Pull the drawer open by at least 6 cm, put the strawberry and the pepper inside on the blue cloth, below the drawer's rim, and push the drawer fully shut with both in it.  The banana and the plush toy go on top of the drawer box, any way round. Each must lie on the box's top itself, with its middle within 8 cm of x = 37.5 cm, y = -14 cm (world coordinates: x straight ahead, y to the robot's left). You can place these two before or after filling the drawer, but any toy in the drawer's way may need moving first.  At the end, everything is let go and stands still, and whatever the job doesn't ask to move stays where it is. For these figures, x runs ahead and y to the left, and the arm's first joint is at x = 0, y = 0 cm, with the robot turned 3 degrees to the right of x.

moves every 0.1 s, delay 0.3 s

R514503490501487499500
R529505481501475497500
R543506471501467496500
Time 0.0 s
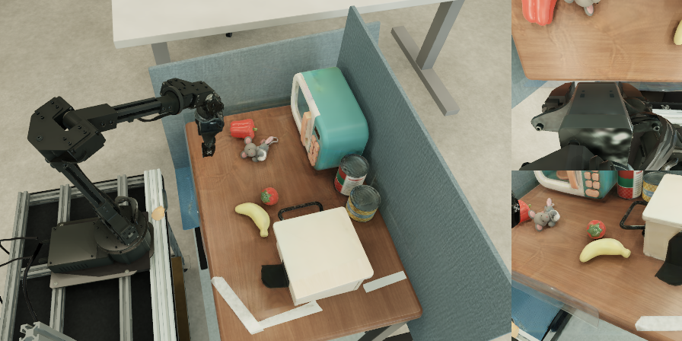C557 R474675385495600501476498597056

R552509465501461496500
R555510462500461496500
R555509461499461496500
R548512466499470497500
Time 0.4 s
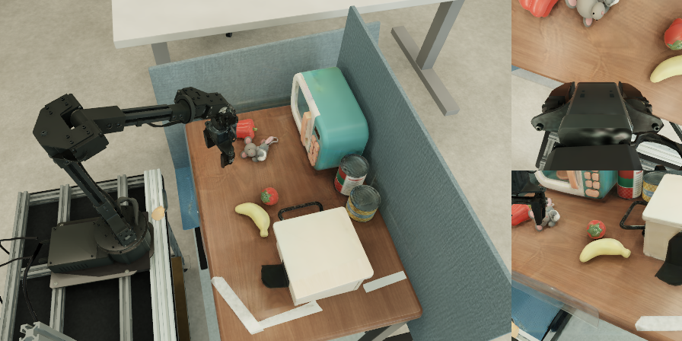C557 R486677376498600503430497571056

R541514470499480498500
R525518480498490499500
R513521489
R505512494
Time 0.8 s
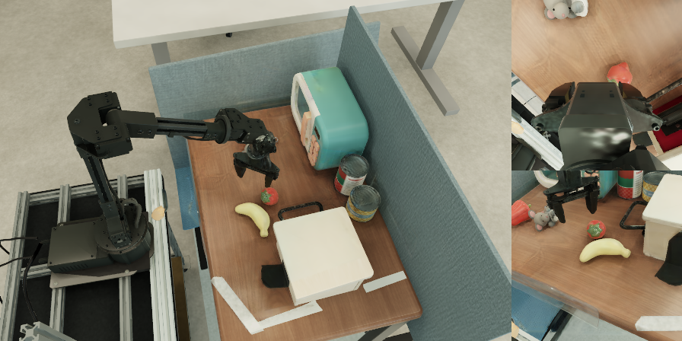C557 R504682364502600504404501529056

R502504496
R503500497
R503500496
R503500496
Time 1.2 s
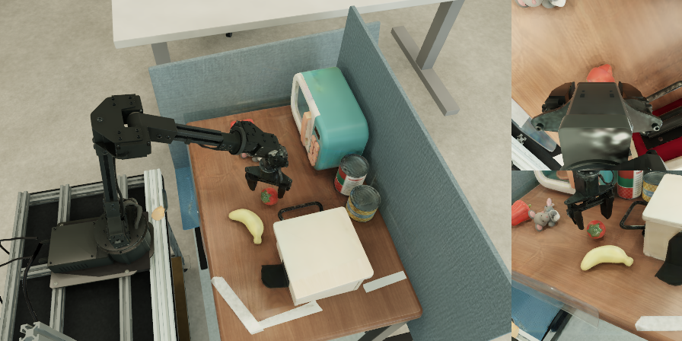C557 R507687362503600504404502529056

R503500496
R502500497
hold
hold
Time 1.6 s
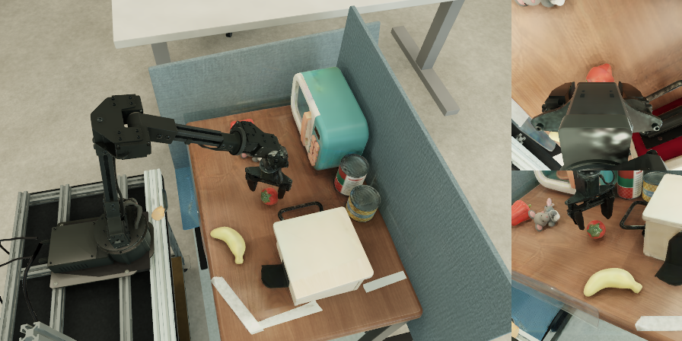C557 R507687362503600503404502529056

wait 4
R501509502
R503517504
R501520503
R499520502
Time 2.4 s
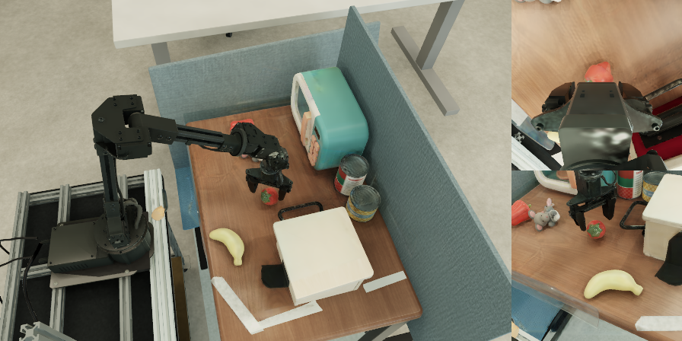C557 R507688361503600503404502529056

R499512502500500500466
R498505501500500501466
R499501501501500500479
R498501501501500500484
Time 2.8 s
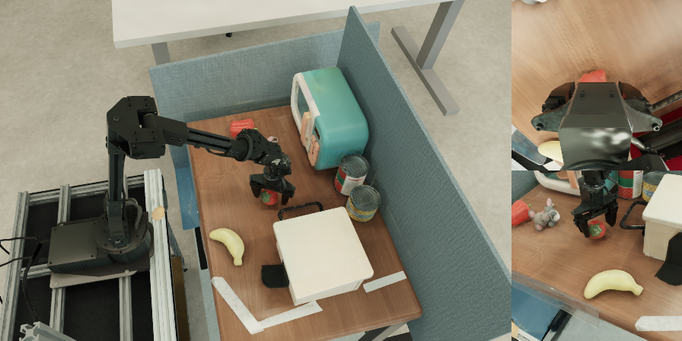C557 R509694361504600502404503529043

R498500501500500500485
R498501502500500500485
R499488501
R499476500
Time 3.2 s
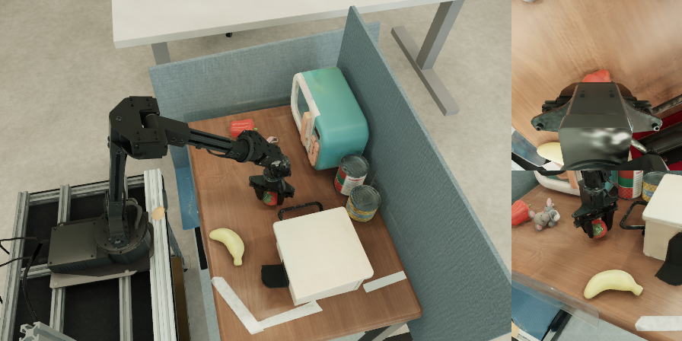C557 R509694361504600503404503529038

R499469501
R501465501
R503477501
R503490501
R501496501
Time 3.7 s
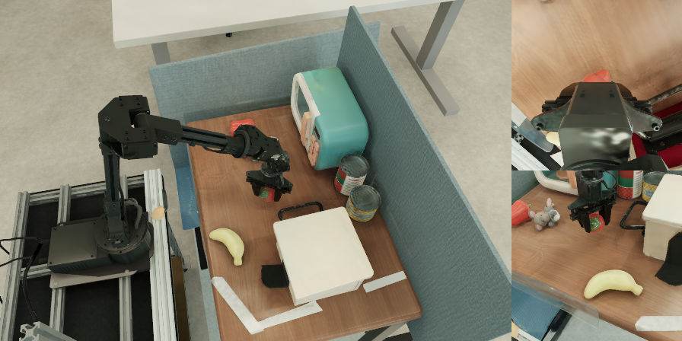C557 R507686361501600502404500528038

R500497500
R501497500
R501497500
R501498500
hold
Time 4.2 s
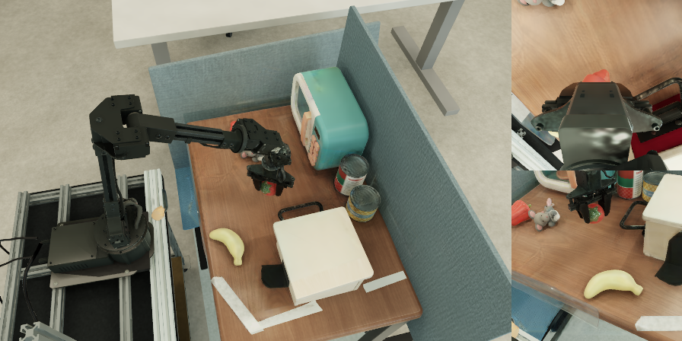C557 R508684362502600503404501528038

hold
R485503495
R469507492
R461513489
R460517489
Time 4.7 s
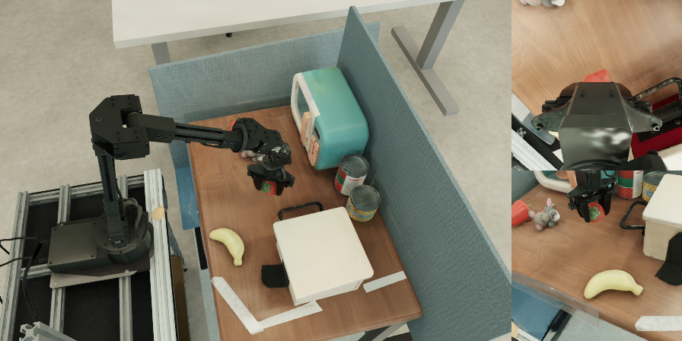C557 R507683361503600503404502528038

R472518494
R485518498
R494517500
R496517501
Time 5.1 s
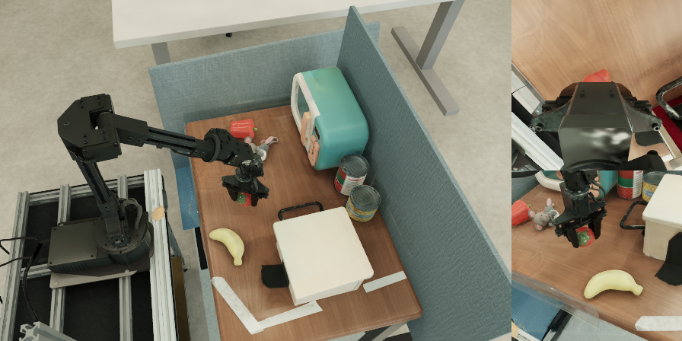C557 R493689357503600502404502528038

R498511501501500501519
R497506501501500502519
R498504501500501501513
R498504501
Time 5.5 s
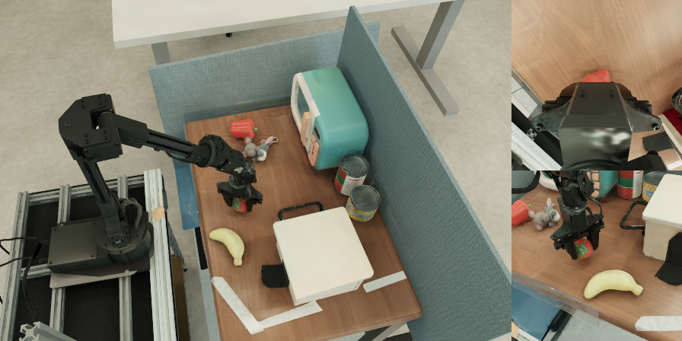C557 R492693356505600502404504528042

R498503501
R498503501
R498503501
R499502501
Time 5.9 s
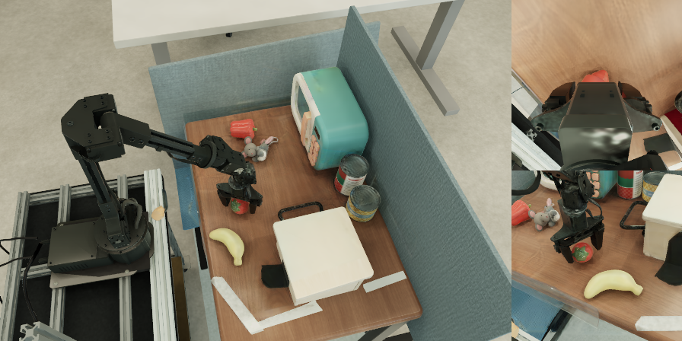C557 R492693356505600502404504528055

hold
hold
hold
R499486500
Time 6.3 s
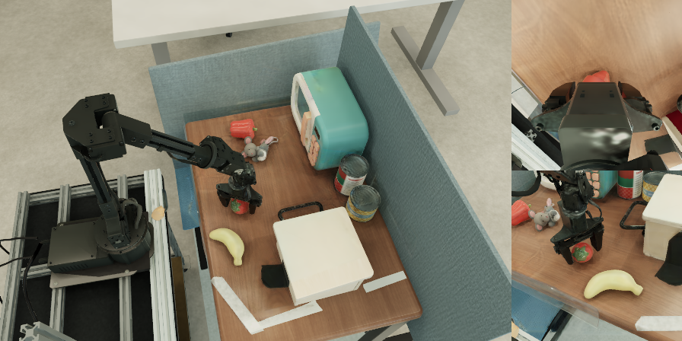C557 R492694356504600502404504528055

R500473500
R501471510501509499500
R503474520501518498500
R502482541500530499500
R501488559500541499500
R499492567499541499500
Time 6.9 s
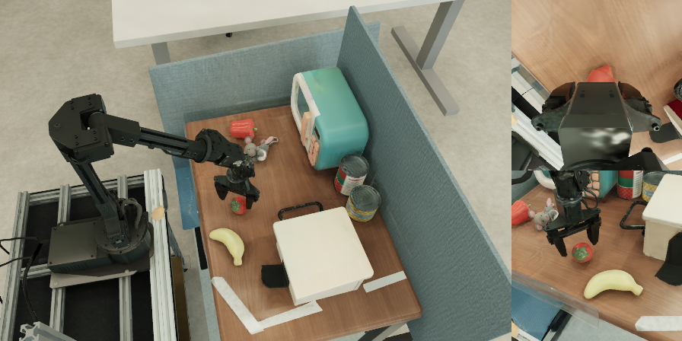C557 R490686359502600501409501542055

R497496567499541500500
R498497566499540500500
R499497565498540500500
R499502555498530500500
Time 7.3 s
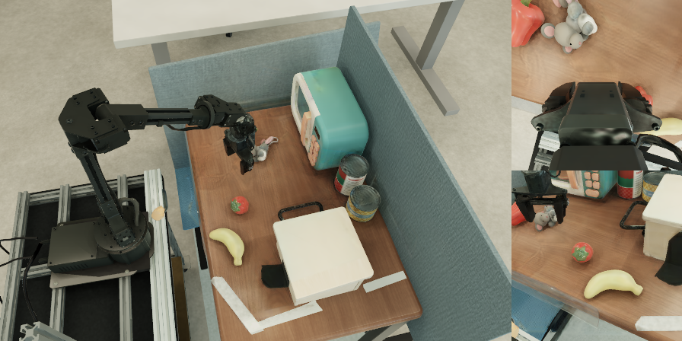C557 R492682385503600501458500591055

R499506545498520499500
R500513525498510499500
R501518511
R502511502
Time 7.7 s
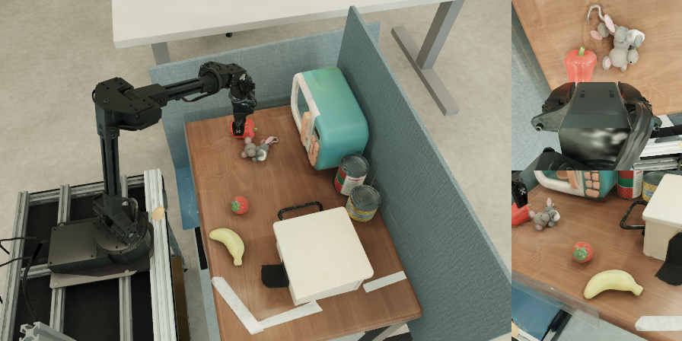C557 R492682408501600499507501600055

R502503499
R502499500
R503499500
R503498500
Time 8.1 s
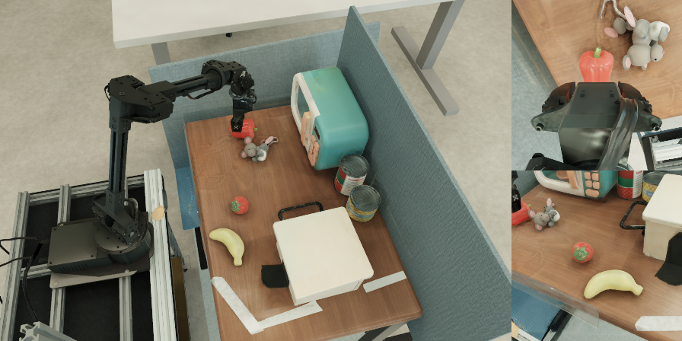C557 R491686411501600499508501600055

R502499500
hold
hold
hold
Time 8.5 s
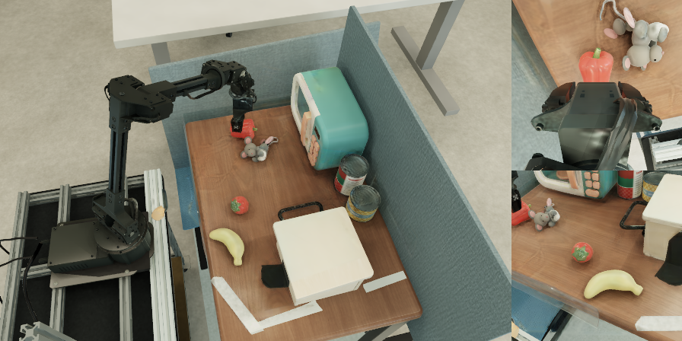C557 R491686411502600498508502600055

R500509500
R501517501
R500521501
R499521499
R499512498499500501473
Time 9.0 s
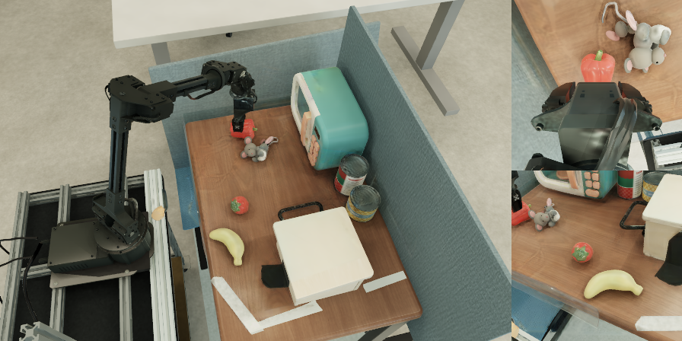C557 R492688412504600500508500600055

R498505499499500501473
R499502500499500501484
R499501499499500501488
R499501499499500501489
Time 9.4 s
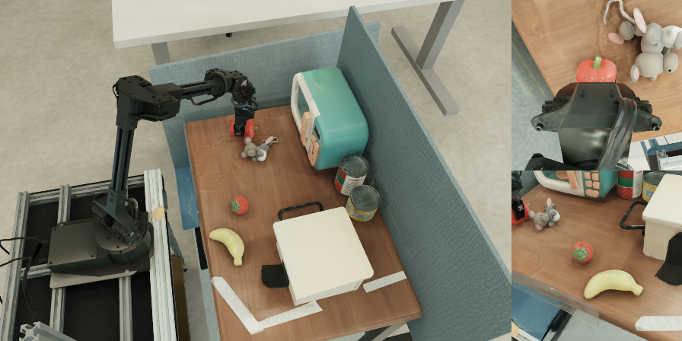C557 R492693412503600499508501600041

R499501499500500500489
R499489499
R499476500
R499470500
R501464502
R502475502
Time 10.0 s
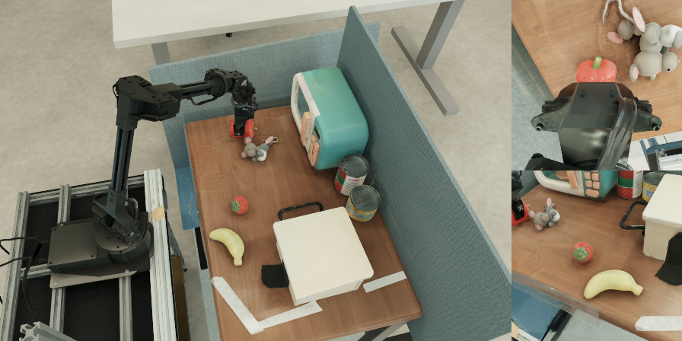C557 R491692411501600496508504600040

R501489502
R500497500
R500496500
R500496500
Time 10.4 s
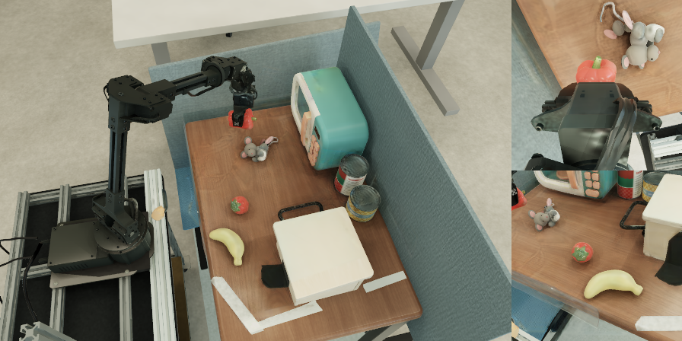C557 R492684411502600497508503600040

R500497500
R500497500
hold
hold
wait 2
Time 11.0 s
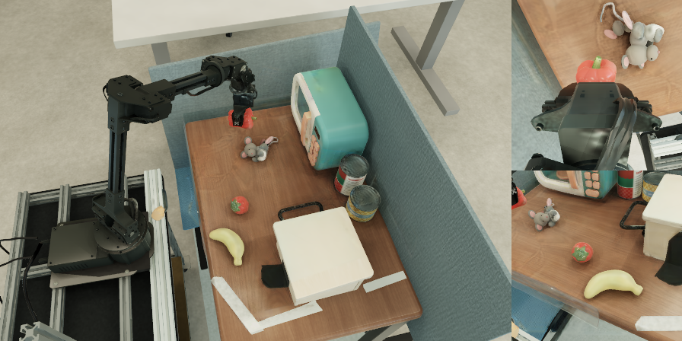C557 R492683411502600497508502600040

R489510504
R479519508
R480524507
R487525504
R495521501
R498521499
